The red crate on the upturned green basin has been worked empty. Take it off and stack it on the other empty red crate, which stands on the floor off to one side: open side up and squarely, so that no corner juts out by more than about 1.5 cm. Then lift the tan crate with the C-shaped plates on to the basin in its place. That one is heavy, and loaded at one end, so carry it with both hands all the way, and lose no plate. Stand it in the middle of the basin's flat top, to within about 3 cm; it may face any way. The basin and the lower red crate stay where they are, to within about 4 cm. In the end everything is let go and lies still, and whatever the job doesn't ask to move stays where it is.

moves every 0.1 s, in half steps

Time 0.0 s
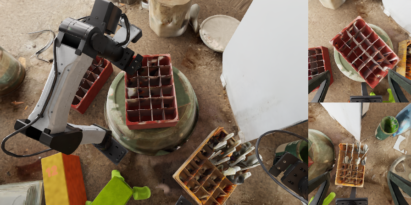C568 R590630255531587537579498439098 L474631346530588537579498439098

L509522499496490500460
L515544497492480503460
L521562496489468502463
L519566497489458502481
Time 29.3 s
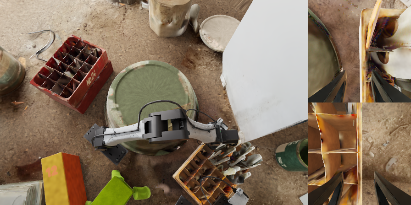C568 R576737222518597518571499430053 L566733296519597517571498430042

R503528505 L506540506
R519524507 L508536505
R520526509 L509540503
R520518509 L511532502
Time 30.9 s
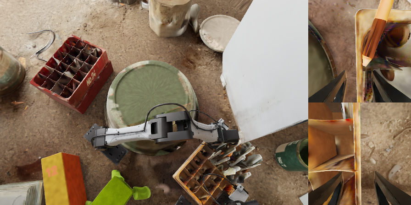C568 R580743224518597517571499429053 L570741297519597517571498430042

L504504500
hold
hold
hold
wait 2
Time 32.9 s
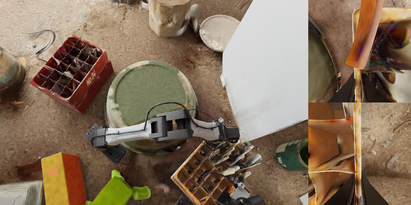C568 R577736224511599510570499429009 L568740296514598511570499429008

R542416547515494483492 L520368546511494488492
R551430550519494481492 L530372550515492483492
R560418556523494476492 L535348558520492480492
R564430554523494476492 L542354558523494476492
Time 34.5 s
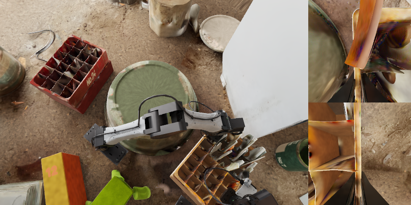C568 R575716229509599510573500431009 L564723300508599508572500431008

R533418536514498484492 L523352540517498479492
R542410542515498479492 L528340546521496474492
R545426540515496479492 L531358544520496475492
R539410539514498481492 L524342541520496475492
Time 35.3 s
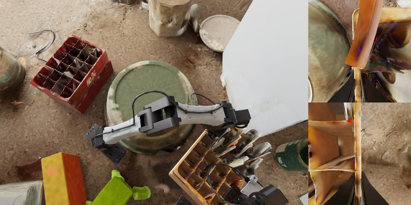C568 R574701232509599511573501432009 L562708304507599509573501431008

R534412535513496480492 L519346537520496475492
R534422530511496481492 L517358534518496476492
R537438528513496480492 L522374531519496474492
R538452526511498481492 L523388528519496474492
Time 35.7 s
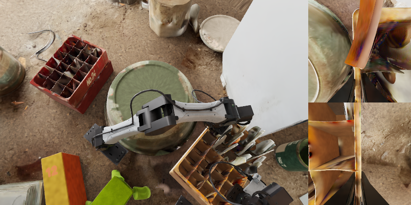C568 R574696233510599512573501432009 L562702305507599509573501432008

R533458522510498482492 L519394526518496476492
R533458522510498482492 L519396526516496477492
R533458522510498482492 L519396526516496477492
R532462520511498484492 L520400523516496477492
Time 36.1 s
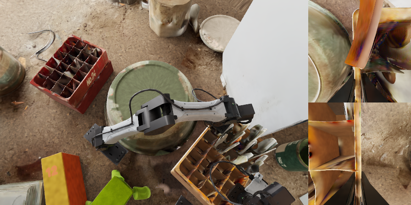C568 R576694235513598514574500433009 L563699306511599511574500432008

R524472515507498486492 L514414517514498481492
R513486506505500492492 L508436509510500486492
R506500498 L506462501505502492492
R502508492496504500492 L506480494
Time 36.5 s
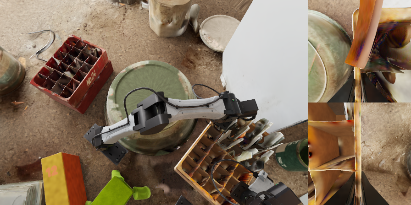C568 R578690238517596520576500434009 L564691309515597518575500434008

R500512488494504502492 L506488491
R500512488494504502492 L506488494
R500512488494504502492 L506490494
R501512490494504502492 L507490496
R499510491494504502492 L505490497
R499510491494504502492 L505490497
R498510489494504502492 L504490495
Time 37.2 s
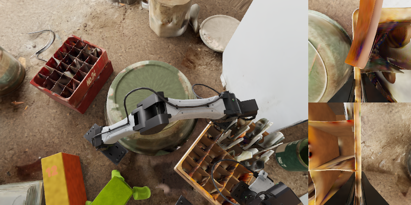C568 R578690238517596521576501434009 L564691310515597518575500434008

R500510488494504502492 L506490494
R500510488494504502492 L504490495
R498510489494502502492 L504490495
R498508489494502502492 L504492495
R498508489494502502492 L504492495
R498508489494502502492 L504492495
R498506489496502500492 L504492495
R498506489 L504492495
R499506491 L504492495
R499506491 L504492495
R499506491 L502492496
R499506491 L503492498
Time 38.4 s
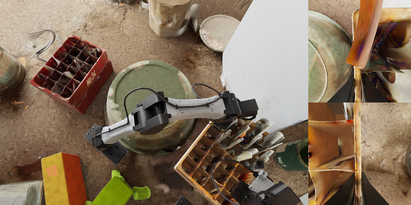C568 R578690238516597520575501434009 L564691310515597518575501434008

R499506491 L502494496
R499504491 L502494496
R499504491 L502494499
R500504493 L502494499
R502502492 L501494497
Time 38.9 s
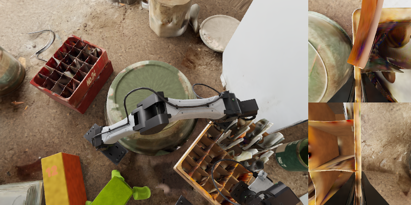C568 R578691238516597520575502434009 L564691310516597518574500433009

R503502493 L502494496
R503500493 L502494499
R501500494 L502494499
R502500496 L502494499
R502500496 L502494499
L500494500
L500496500
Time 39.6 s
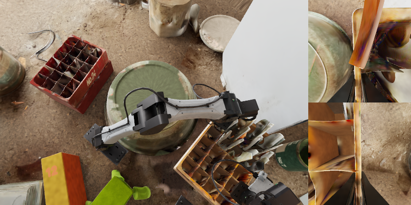C568 R578691237516597520574501433009 L564690309516597518574500433009

hold
hold
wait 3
R489496512 L487496513
R476492525 L473490525
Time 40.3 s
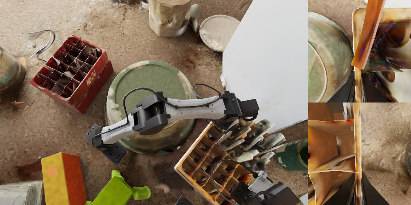C568 R578691238517597518574500433010 L564689309517597518574499432009

R459486540 L456486543
R445482555 L439492556501498502491
R441482560 L433496558
R440482558 L432500556
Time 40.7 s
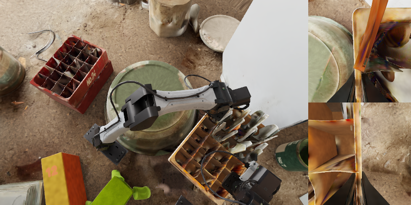C568 R571688247519596521575500433010 L557683318519596520574500433009

R438486555 L433508555
R438488555 L432516553494500506491
R435494554495502503491 L431526552493500507491
R433500551493502504491 L430534550491500508491
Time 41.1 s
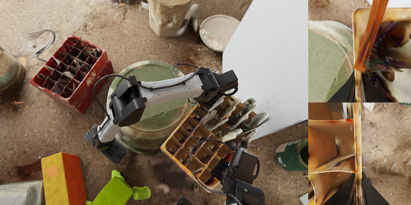C568 R562684258521595523575500434010 L547678329520595523574500433009

R431504547492502505491 L431540547491500508491
R433506548492502505491 L431544547488500508491
R432510549492502505491 L431546547488500508491
R431512547493502507491 L431548547489500509491
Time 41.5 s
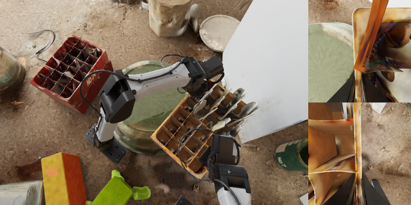C568 R553683267522595524575500434010 L539677338521595523575500433009

R428514544491502508491 L429552546489502509491
R427520542488502508491 L430554543487502509491
R426520541487502509491 L431556540487502509491
R426522541487502509491 L432558542487502509491
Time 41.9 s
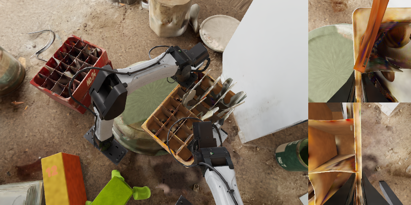C568 R544683278522594525575500434010 L529676349521595524575500434009

R425524539487502509491 L431560540485502510491
R424526537485502510491 L431562537485502510491
R424526537485502510491 L431564537485502510491
R425528534485502510491 L430568536482502509491
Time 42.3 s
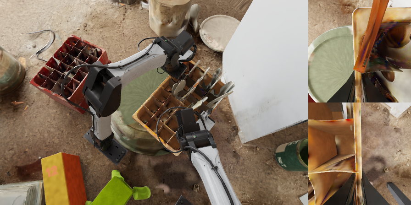C568 R533683290522594526575501434010 L518675361521594526575501434009

R424528533482502509491 L432570535482502509491
R424528530482502509491 L432572532480502510491
R424530530482502509491 L433572533480502510491
R425530532480502510491 L436572534482502509491
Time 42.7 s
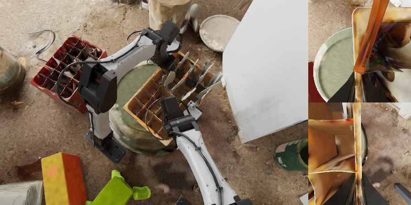C568 R523683300523594527576500435010 L507675371521594526575501434009

R426532533480502510491 L439574535481504507491
R426532533483504511491 L441574538479504509491
R427532535484506513491 L448574541479506509491
R428532537483506511490 L453576545478508507491
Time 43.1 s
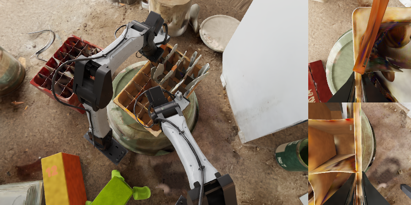C568 R512682310523593527577500436010 L495673380520594529577503436009

R433538536482508512490 L456588545477508505491
R432548532482508512490 L457604544473508506491
R439562520480508513490 L467624531471508507491
R448570512480506513490 L476634522471508507491
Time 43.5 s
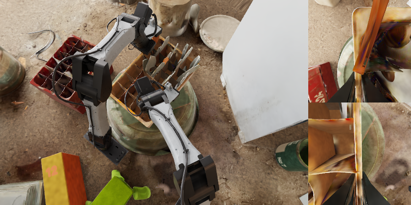C568 R504684318523593528576500436011 L487672389520593531577505436009

R465578494479506511490 L491644504470506505491
R479578483479504511490 L500648493467506505491
R486574475479504511490 L504646483467504505491
R487566468474502512490 L502640477466504506491
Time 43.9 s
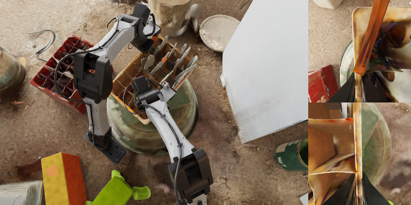C568 R502688323524592530575502434011 L486675393521592533575506434009

R485560462473502513490 L499642472464502507491
R486558459473500513490 L498642471463502505491
R486558459473500513490 L497640469464502507491
R486558459473500513490 L497640469464502507491
R486556459473500513490 L497640469464502507491
